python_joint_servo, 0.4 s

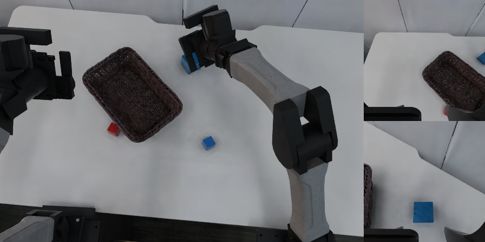R joints 25 132 104 -17 -5 -5, 518 -44 104, 59 38 -72, 54 -84 0, 74. L joints -1 72 71 -43 -1 0, 331 301 252, 72 0 -70, -1 -100 -1, 74. Camera 21 1 877, 35 0 -94, 5 -100 2
right.servo_j([0.445, 2.307, 1.809, -0.302, -0.086, -0.087])
right.gripper.move(0.074)
left.servo_j([-0.016, 1.265, 1.238, -0.744, -0.017, 0.004])
left.gripper.move(0.074)

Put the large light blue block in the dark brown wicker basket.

right.servo_j([0.447, 2.337, 1.820, -0.306, -0.089, -0.092])
